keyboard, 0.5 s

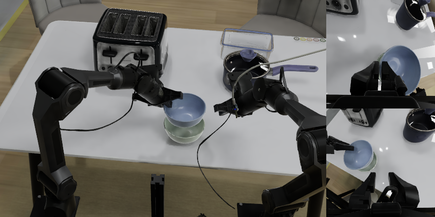R 197 861 917, -32 80 50, 93 17 31, 30. L 9 901 993, 38 81 44, 92 -28 -27, 4. Camera 1020, 0 68 73, 100 0 0

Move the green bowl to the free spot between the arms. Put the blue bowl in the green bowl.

L> d1 f18 s1 x4
